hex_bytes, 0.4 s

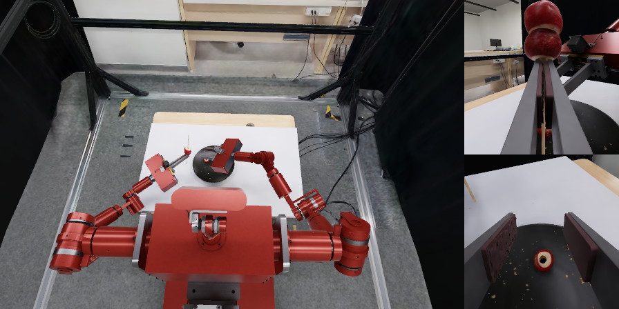R -107 1163 653, -78 51 36, 42 0 91, 40. L -190 1110 608, 81 -17 55, 56 -1 -83, 1. Camera 1257, 1 87 49, 100 -2 0

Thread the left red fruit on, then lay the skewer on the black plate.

7448378A47EE7E6819907800800800800800800FFF
